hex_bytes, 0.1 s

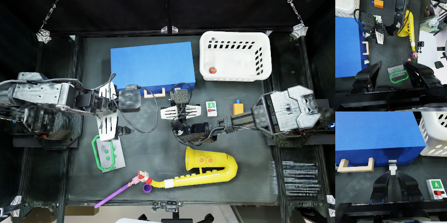R 27 818 242, -6 61 79, 100 1 8, 14. L -125 596 109, 46 89 -7, 11 -13 -99, 60. Camera 860, -2 98 22, 100 2 0

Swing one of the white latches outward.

807801803800800800DDC800800800800800800000
